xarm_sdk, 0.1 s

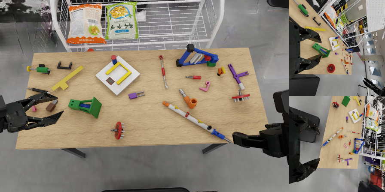R 307 -314 194, 42 8 -91, 19 -98 0, 94. L 429 302 126, 44 -73 -52, -89 -45 -12, 51. Camera 157 10 846, 38 -2 -92, -3 -100 0
right.set_servo_cartesian([306.8, -314.2, 194.3, 179.9, -25.0, 11.1])
right.set_gripper_position(850)
left.set_servo_cartesian([429.5, 302.3, 126.4, -166.5, -58.0, -74.6])
left.set_gripper_position(456)

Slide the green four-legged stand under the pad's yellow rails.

right.set_servo_cartesian([306.7, -314.2, 194.2, 179.9, -25.0, 11.1])
left.set_servo_cartesian([445.2, 300.3, 120.8, -167.0, -51.8, -81.2])
left.set_gripper_position(446)
